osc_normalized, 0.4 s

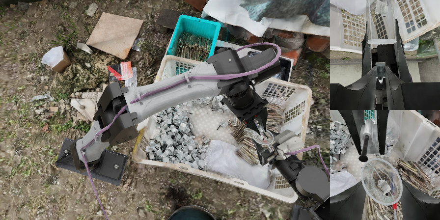R 196 -113 405, 65 71 -27, 74 -68 1, 46. L 204 -92 474, -28 -43 -86, 76 -65 8, 13. Camera 58 16 1224, 17 18 -97, 27 -95 -13

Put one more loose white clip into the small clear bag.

[0.000, 0.000, 0.000, 0.000, 0.000, 0.000, -0.03, -0.017, 0.015, -0.050, 0.033, 0.018, 0.002, 0.80]
